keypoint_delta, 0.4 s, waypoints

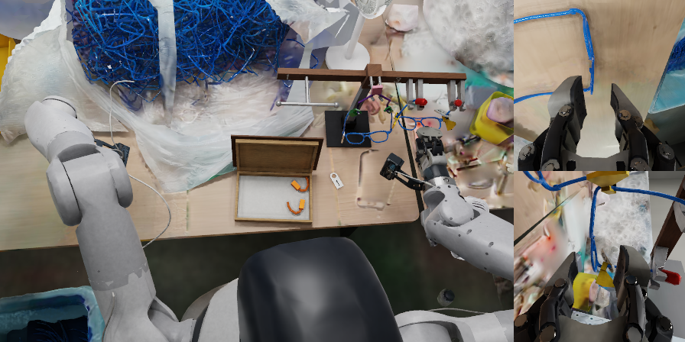R 432 992 455, -3 24 97, 4 -97 24, 44. L -435 1060 354, 0 98 -21, 0 -21 -98, 28. Camera 1144, 0 94 34, 100 0 0

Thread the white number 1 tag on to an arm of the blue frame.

R501493470499504499500495501 L500500500500499496500501504
